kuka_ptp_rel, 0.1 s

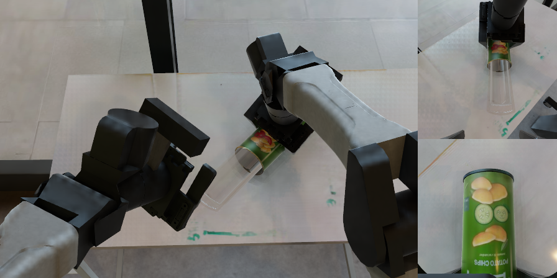R joints 17 136 112 -50 19 59, 485 -122 42, 34 -23 -91, -69 -72 -7, 65. L joints -27 83 56 -17 10 11, 326 56 152, 54 -48 -69, -67 -74 -1, 74. Camera 42 8 763, 52 -1 -85, -1 -100 0

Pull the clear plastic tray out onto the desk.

R: PTP_REL {A1 0.04, A2 -0.17, A3 -0.29, A4 0.21, A5 -0.01, A6 -0.11}
R: GRIP(54.4)
L: PTP_REL {A1 0.15, A2 -0.06, A3 0.06, A4 0.00, A5 0.25, A6 0.01}
